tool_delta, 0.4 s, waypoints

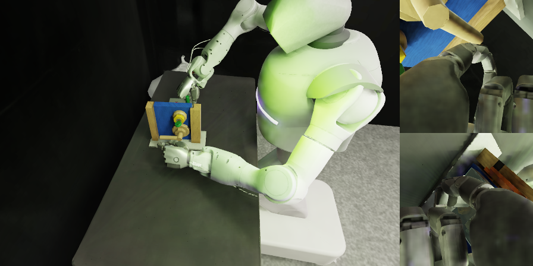R -58 747 882, 15 90 -40, 98 -17 -3, 0, tips -43 -88 190, -42 -92 190, -29 -73 101, -9 -76 96, 11 -84 87. L -154 745 668, -48 37 80, -86 -3 -50, 0, tips -37 93 187, -39 98 187, -23 80 98, -2 81 92, 15 86 84. Camera 826, 0 72 70, 100 0 0

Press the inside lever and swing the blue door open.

R494498503i500499501 L500500500t500500500i500500500m500500500
